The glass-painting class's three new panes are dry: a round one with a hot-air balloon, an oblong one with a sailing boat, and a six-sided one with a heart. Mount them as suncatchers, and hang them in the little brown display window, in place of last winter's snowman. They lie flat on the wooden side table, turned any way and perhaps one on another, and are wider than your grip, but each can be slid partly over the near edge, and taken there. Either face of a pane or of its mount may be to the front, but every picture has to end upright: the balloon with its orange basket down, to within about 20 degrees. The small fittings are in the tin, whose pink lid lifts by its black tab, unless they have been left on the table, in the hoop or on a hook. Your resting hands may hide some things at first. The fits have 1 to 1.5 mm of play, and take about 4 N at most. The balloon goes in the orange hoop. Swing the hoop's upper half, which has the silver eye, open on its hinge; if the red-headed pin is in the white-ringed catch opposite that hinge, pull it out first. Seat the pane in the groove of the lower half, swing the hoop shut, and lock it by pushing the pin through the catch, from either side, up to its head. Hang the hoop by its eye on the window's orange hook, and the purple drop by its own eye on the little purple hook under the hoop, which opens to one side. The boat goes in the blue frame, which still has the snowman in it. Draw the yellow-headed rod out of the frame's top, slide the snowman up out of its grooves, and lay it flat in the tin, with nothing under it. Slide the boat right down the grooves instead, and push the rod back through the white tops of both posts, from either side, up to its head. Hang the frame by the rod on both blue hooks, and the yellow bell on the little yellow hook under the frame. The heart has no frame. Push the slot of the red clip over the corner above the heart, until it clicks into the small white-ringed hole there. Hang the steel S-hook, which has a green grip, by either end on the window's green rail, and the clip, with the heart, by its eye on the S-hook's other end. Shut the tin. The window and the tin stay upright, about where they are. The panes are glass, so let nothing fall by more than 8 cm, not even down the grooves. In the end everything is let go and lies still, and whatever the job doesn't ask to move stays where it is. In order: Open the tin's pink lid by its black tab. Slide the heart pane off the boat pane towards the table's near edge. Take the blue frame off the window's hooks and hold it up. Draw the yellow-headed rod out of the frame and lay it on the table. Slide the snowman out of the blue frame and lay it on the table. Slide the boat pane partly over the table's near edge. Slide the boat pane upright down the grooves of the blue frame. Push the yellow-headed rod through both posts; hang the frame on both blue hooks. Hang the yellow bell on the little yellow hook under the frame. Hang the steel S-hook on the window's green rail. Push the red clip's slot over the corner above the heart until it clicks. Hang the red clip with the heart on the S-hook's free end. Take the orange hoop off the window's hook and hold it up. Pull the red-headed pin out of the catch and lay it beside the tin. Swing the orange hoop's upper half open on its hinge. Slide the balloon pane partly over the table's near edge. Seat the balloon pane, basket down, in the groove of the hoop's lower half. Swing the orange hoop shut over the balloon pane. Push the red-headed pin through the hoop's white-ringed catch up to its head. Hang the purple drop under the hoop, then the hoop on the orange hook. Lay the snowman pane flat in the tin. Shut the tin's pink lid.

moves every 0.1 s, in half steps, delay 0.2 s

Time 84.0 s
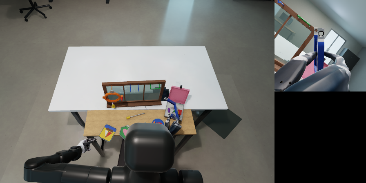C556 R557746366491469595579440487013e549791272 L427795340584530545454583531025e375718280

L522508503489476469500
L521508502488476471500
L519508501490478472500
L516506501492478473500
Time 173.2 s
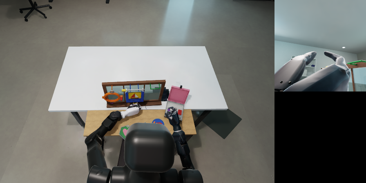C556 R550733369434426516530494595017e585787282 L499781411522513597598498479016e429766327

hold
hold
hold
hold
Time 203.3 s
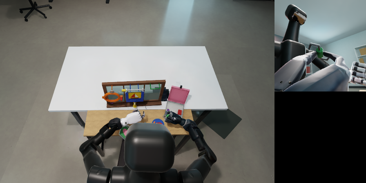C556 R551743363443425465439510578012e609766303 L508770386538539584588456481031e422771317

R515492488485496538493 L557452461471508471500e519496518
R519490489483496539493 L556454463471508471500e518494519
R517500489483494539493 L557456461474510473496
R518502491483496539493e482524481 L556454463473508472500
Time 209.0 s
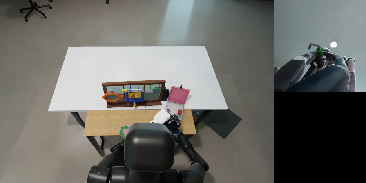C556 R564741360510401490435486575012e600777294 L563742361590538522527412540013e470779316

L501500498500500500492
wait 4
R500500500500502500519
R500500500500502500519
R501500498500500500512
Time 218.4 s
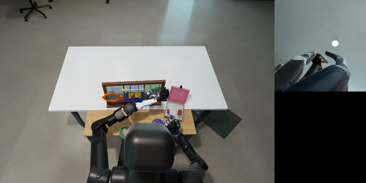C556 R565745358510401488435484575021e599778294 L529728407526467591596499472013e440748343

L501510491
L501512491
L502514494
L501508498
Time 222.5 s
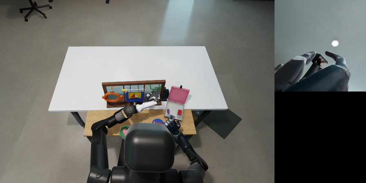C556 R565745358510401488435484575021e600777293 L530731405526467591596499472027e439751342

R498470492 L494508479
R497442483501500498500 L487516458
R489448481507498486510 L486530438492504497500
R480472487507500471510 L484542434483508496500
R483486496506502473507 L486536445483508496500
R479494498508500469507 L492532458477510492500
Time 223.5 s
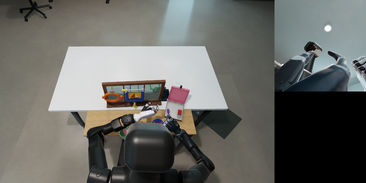C556 R556738356479404482432501573034e609771294 L528740387535484592591481462027e432758335

R482512509512504457506 L499514461468518483500e497534472
R488516511512504460500e537452524 L499512458468518483500e498536470
R489518512512504460500e535452523 L497512462467518481500
R496518517514506457500 L499508458469518482500
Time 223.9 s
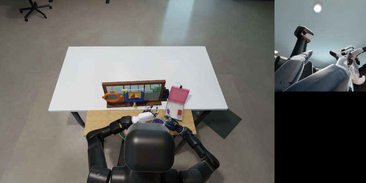C556 R550742356454414476434515574039e614765297 L528743381545500589582462458027e431763331

R502518518516506458500 L497506462469516482500
R505524518513506458500 L496502459468518479500
R508524520513508458500 L495500461468518479500
R514524519515508459500 L493500464468516479500
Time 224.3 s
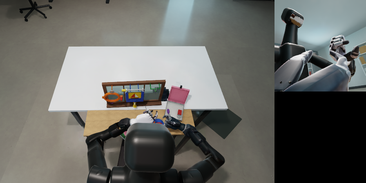C556 R549748358432432472442526577039e619757299 L528744373557512581571442460027e430767326

R518524519515508459500 L492496466468516479500
R523524523515508459500 L489494466468516479500
R528524523515508459500 L489492466469514477500
R533522527517510461500 L487490470469514477500
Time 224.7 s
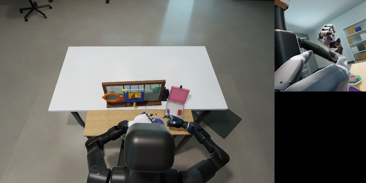C556 R551754361415456470454533582039e624751301 L527744367567521571557424468027e429771322

R537522527517510461500 L486492471469514477500
R542520528517510461500 L483490475469512477500
R546518528517510461500 L482490476468512476500
R552516530517510461500 L483490479468512476500
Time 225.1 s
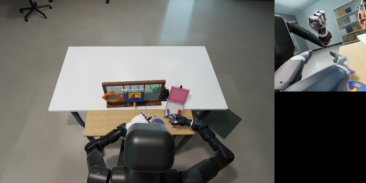C556 R556760364406483472468535588039e627744301 L524742362577524560542411482027e428775317

R557514530517510461500 L482490481469510477500
R560510533518510462500 L481490482468510476500
R564506533518512462500 L478490486468510476500
R567502533518512462500 L476494489468508476500
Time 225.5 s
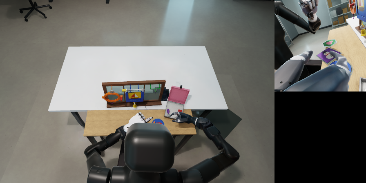C556 R565765369403511477481532593039e631737301 L521740358585524548526403501027e428778311

R571500530518510462500 L477496492468506476500
R571498530518510462500 L476498493465506477500
R569496529519510464500 L476498496467506478500
R547492519513506477500 L484500499480502487500
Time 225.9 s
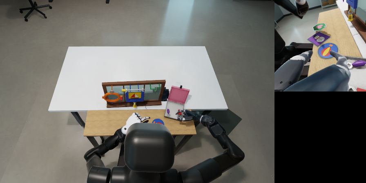C556 R577767374409538486495524597039e633730300 L518739356591520537511403523027e428781306

R537498517513502477500 L483502501480502487500e510518471
R533508519514500471500 L481500499475504483500
R527504518513500477500 L484502499478502486500
R516502515513496480500 L487504498480502487500
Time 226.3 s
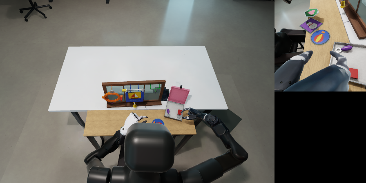C556 R585769377417555491500516599039e634727299 L514739355593516532502408539027e429784301

R511510512514492478500 L484504502478500486500
R507510512512492482500 L484504502479500488500
R502504511508496488500 L488502499487500491500
R502504511508496488500 L488502499488500492500
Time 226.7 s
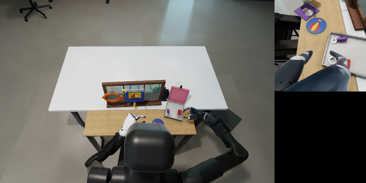C556 R588772379426567493498508600039e634725300 L512740355595512529496414551027e430786297

R502506511510494485500 L486504503485502490500
R499508512510492485500 L486506503481502490500
R499506512512492486500 L486508503482500491500
R496502509508494491500 L490504501488500492500
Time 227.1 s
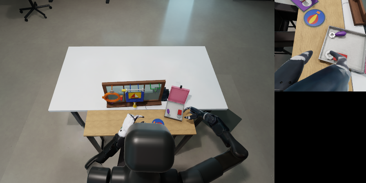C556 R590774380434575494496504600039e634725301 L510741355596510526492420560027e430787294

R497498505 L494502501495500497500e513508484
R495496504 Le511506491
R496498502 L498496499
R496498502
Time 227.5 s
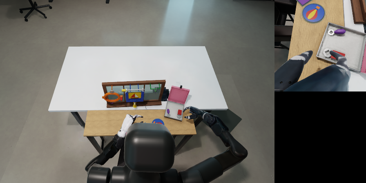C556 R590775381437577495494501600039e634725302 L509742355596509525490424565028e431788292

R496498502
R496498502
hold
hold
hold
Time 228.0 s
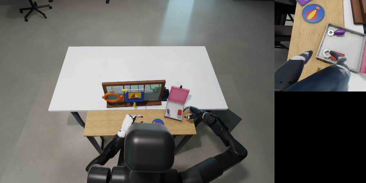C556 R589774381437577495493500600039e634725302 L509742355596508526489424564028e432789290

R503508507509494487500 L492508502486500493500
R507516512517486475500 L483516503471500486500
R501516513519482472500 L479526503462500482500
R501512517519482472500 L480528501462502482500
R499510516519480472500 L481532499461502483500e529516449
R496508517519478474500 L481532499459500485500e534516448
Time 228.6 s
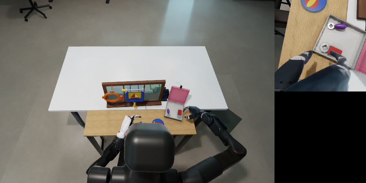C556 R592779384454589499481491598039e633725304 L506745355597503523483441579028e434790285

R494506516519478474500 L482534498459500482500
R496506517518478473500 L484536494461500483500
R494504516518478473500 L486542493459500485500
R493502514519476474500 L488542489458500487500
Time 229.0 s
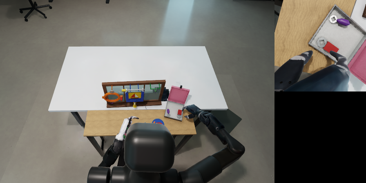C556 R592781386473596505463485592039e632725306 L503751355597499522479466592028e443793275

R491502513518476476500 L488544485457500488500e795490413
R493500507509486487500 L487524494468494486500e743482445
R495496504504496498500 L488510499478492486500
L493500503491494489500
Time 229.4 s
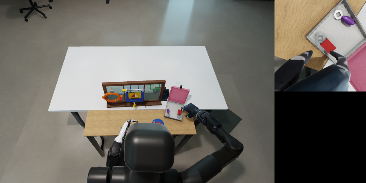C556 R591782388487598513448482584039e631724308 L502758352598501519481487597028e463794265

hold
hold
hold
hold
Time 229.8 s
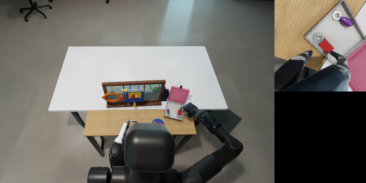C556 R591781389487598513448482583039e630724308 L501757352597497522478491597028e477792264

L500500500e500500500
L501494498502502497500e494502501
L505486496505504496500e486504503
L506478494509506497500e478506504
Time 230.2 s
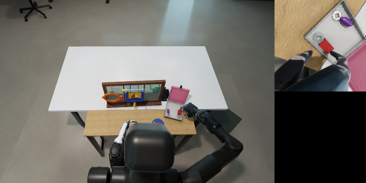C556 R591781389487598513448482583040e630724308 L501757352598496522478492597028e476792264

L507472490512510493500e471508507
L508466488514512493500e465508510
L510462485516512491500e460508514
L510458481517516489500e454508515
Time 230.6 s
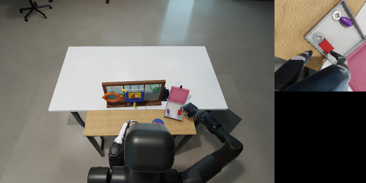C556 R591781389487598513448482583040e630724308 L502753350598490516483488598028e472793264

L510456478515518488500e447508518
L507456476515520488500e441508521
L507456471513522487500e437506523
L504458469510522485500e432502522
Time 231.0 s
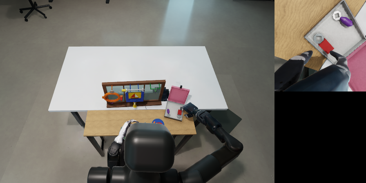C556 R591781389487598513448482583040e630724308 L504745346598479503493480598028e463794267

L501460469508524484500e429500525
L498464470504526483500e425496527
L496468473499526483500e421492529
L494474477494526484500e419488528
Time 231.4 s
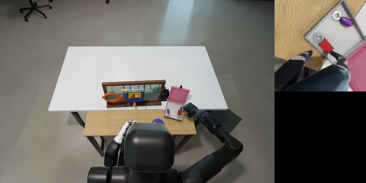C556 R591781389487598513448482583040e630724308 L504736339593466486506476597028e450794271

L492480480488526485500e418484530
L488486485483526486500e417480531
L487492491479526488500e417474531
L487498498472524491500e416470533
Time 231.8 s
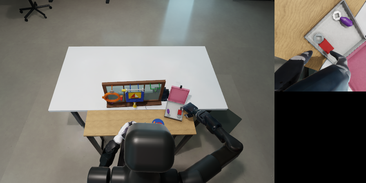C556 R591781389487598513448482583040e630724308 L501732335584452474520484597028e436792275

L487506506468522493500e417464531
L488516511463520497500e418460530
L488526518458516501500e421454529
L486534522456512505500e422450527
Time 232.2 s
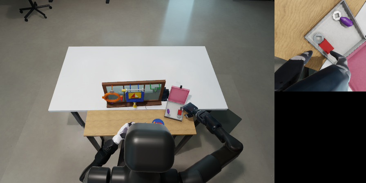C556 R591781389487598513448482583040e630724308 L498732335575439474536504593028e421786280

L485542523454510508500e425446527
L485552523452510511500e429444525
L482560524450506515500e432440522
L477568523449502519500e436438520
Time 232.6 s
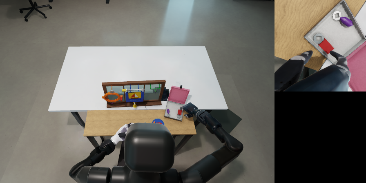C556 R591781389487598513448482583040e630724308 L496739340575435490543536583028e407777285

L473574518448500521500e441438516
L468574512450498522500e445436514
L463576509451496523500e449436512
L459576504453494524500e455436511
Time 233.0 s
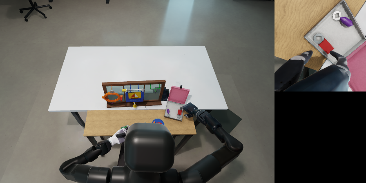C556 R591781389487598513448482583040e630724308 L491753343582444513537569562028e396766287

L455576499455494525500e458438508
L450572493456494523500e463440505
L446566491458492523500e467444502
L446562488462490525500e472448503
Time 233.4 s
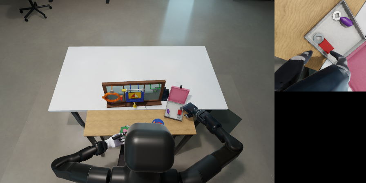C556 R591781389487598513448482583040e630724308 L484767343588464531525590536028e388755289

L449556486466490523500e476452503
L453546483468492519500e480456501
L456538483472494517500e483460501
L461530486478494514500e486466500
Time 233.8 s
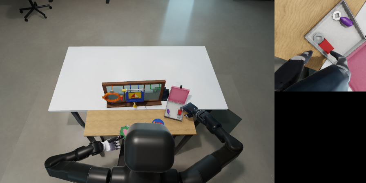C556 R591781389487598513448482583040e630724308 L475779340589486543510599512028e384746289

L467524488482494512500e488472499
L474518492487494508500e493480500
L483510496493496507500e496486499
L491504499e497494501
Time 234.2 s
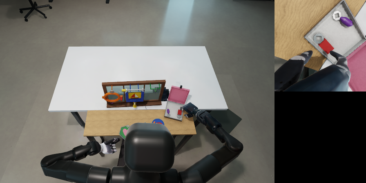C556 R591781389487598513448482583040e630724308 L469783337589498546503600499028e382742289

L496502502
hold
hold
hold
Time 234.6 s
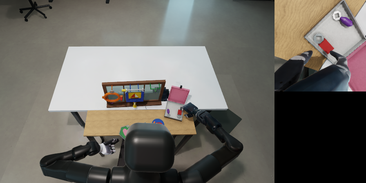C556 R591781389487598513448482583040e630724309 L468784337588500547501600498028e382741289

R499504502504490491500 L498528511
R496506502508480484500 L498554521
R496504502506484487500 L503548514
R496498507507486490500 L506542509
R494500506508486488500 L506540506
R495502504505486489500 L502542508
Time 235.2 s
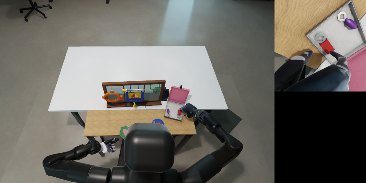C556 R591783388495598517437484576040e630724309 L468792341588501548500600499028e383745290

R493500503506488492500 L505534503
R494498506503492495500 L503524502e504502512
R495502504505486489500 L504512498e500492514
R494506506510476481500
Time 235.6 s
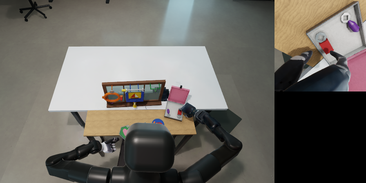C556 R590783389500598520430485570040e629723310 L468799342588501548501600497028e385748290

R491504506512472479500e492480519 L499496504
R490502508512474479500e491476521
R490492515514474478500
R486486517518472481500
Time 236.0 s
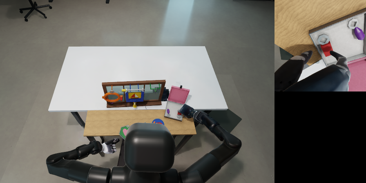C556 R590787388511596525417495556040e629722312 L468799342588501547501600497028e385748292

R487498508514470478500
R489506502512472479500 Le498490511
R487502506512472479500e488476521 Le498488513
R487504506512472479500e486472524
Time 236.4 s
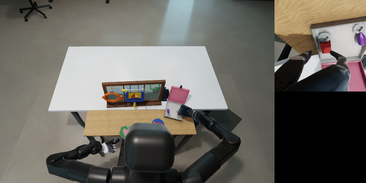C556 R590786390519590539408503539040e627719315 L468799342588500548501600497028e385747292

R486484517511482488500
R484472521508494498500
R493488510
R498498503
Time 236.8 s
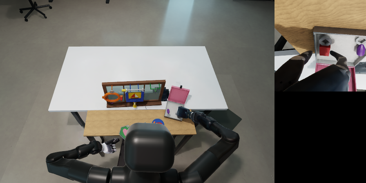C556 R588787390522587545404511527040e626717317 L468799342588501547500600498028e385746293

hold
hold
hold
hold
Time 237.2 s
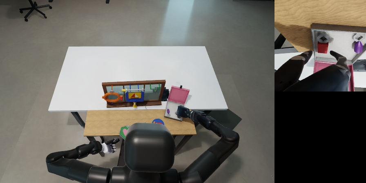C556 R587787390522587545404511527040e625716318 L468799342588501547500600498028e385746294

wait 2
R497508508 L518496509500502500500
R496514514 L531494515
R494518513 L536492519
R492518509 L533492515501504498500
R493516507e486496517 L527496510
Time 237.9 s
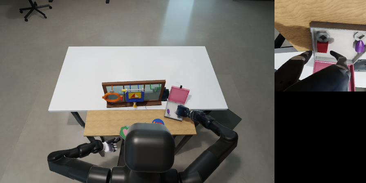C556 R587788393523586545404511527040e624717319 L471798344588501547500600498028e386747296

R496514507e486492517 L522498510
R493502514 L519500508
R490488519505502503500 L511500505
R494500508 L511502505
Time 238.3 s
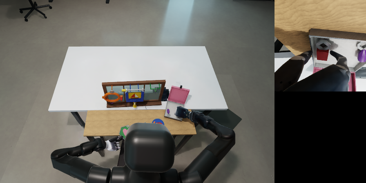C556 R587792394523587544404512527040e622718322 L476797346589500546501600499028e389750299

R498506503 L511504505
R499510504 L514502507
R501508503e491492511 L511502505
R499504502e493490510 L505502503
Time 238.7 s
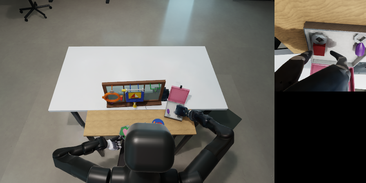C556 R587791395523586545405511528040e621717323 L478797347589500546501600499028e390751300

R496492507 L502504501
R497494505
hold
hold
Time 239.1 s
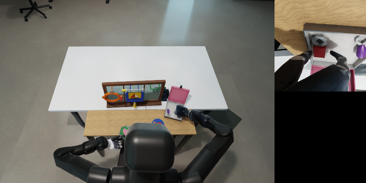C556 R587793395523586545405511528040e620717324 L479797348589499546501600499028e391752301

hold
hold
hold
hold
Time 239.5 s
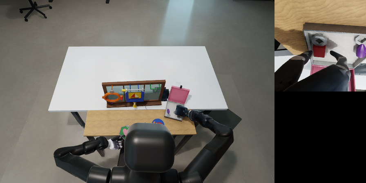C556 R587793395523586545405511528040e620717324 L479797348589500546501600498028e391752301

R499504502
R499508504
R498512506
R497514505
R495514504
R494516501
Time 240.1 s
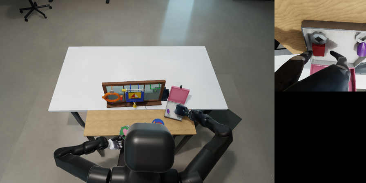C556 R587793397523586546405511529040e619717325 L479797348589500546501600498028e391752301

R496514499
R496514495e493498507
R500500500500500500500
R500500500
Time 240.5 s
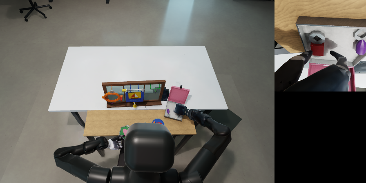C556 R586793399522585547405509529040e618718326 L479797348589500546501600498028e391752301

hold
R501506496
R504504493
R506502492
R509502489
R511504488
R509506489
R507502493
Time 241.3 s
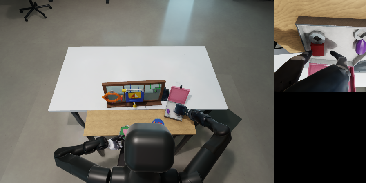C556 R586793398522586547405509529040e618717326 L479797348589500546501600498028e391752301

R505500496
R505500496
R505502496
R505500496
R504500498
hold
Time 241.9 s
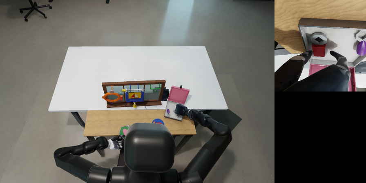C556 R587793398523586546405510529040e619717326 L479797348589500546501600498028e391752301

hold
R500506500
R500510500
R498514499
R497514498
R496514499
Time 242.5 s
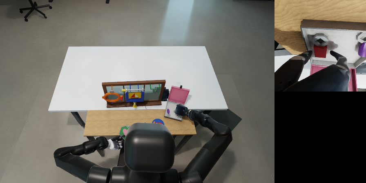C556 R588794397523586546405510529040e619717325 L479797348589500546501600498028e391752301

R494516498
R494516498
R495512497
R499508497
